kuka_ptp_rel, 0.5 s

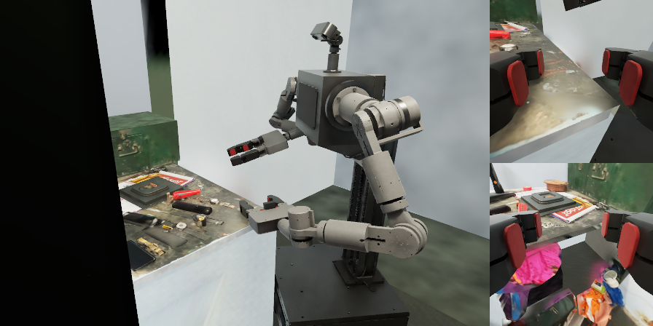R joints -90 42 132 123 -101 -122 -79, 364 -358 117, 95 5 -31, 7 -100 6, 106. L joints -73 -58 126 -110 -100 37 91, 284 3 28, 16 -97 -21, -99 -17 2, 106. Camera 459 1214 656, -10 -93 -34, -99 10 0

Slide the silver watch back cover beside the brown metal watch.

R: GRIP(105.8)
L: PTP_REL {A1 0.46, A2 0.68, A3 -2.55, A4 0.65, A5 -2.42, A6 2.24, A7 1.61}
